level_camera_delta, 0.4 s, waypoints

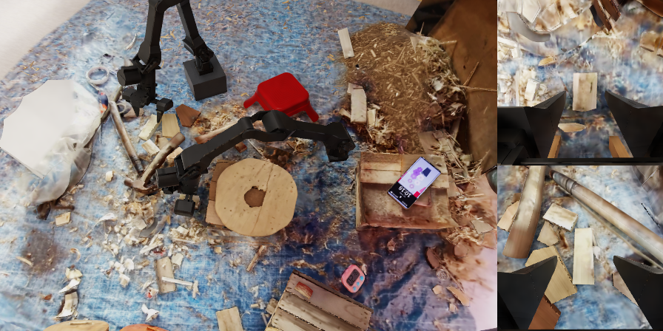R -389 1077 863, -15 90 -42, -94 1 35, 86. L -208 1092 527, -21 98 2, 10 0 99, 61. Camera 1141, 0 86 51, 100 0 0

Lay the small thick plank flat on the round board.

R500500500500500500500 L499528501500500500501
